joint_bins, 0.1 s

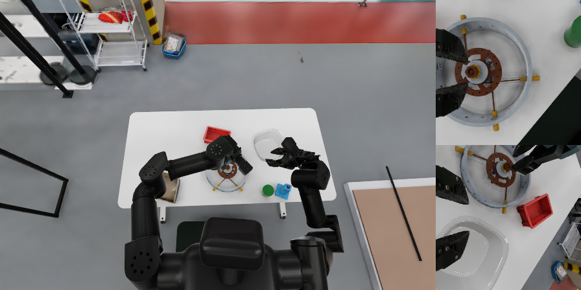R joints -12 -32 2 -121 22 65 78, 473 -248 163, 41 49 -77, 76 -65 0, 45. L joints -74 14 -88 -87 -19 22 -85, 446 -36 111, 0 0 -100, -63 77 0, 35. Camera 69 41 1227, 41 -2 -91, -2 -100 2

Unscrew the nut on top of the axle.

128 128 128 128 128 128 128 117 129 128 127 129 128 128 129 91
